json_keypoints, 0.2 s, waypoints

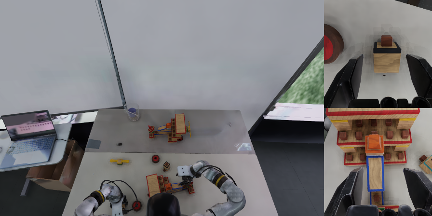R 236 -89 137, -11 64 -76, 99 16 0, 45. L 137 234 38, -14 -3 -99, -20 98 0, 50. Camera -67 -1 1086, 65 -1 -76, -3 -100 -2
{"right": {"points": [248.3, -166.4, 227.7, 203.6, -94.4, 136.7, 267.7, -83.8, 136.8]}, "left": {"points": [153.3, 237.7, 156.5, 130.2, 268.3, 37.6, 143.8, 200.2, 37.7]}}

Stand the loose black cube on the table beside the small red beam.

{"right": {"points": [248.2, -166.4, 227.7, 203.2, -94.4, 136.7, 268.1, -83.7, 136.9]}, "left": {"points": [152.3, 237.7, 147.7, 130.1, 268.0, 28.6, 144.0, 200.4, 28.8]}}
